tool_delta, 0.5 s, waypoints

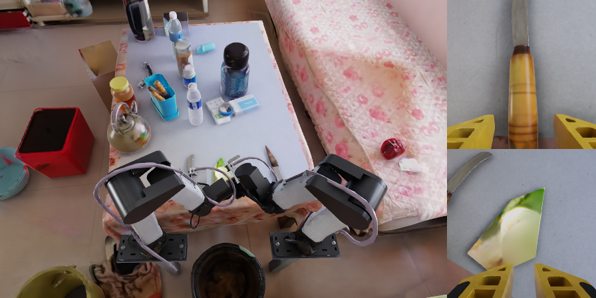R 53 838 397, -41 68 61, 83 -1 56, 15. L -94 880 364, -25 78 58, 97 23 11, 44. Camera 907, 2 85 53, 100 -2 0

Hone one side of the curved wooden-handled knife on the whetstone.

R500500500500500501499 L493498506501500500499
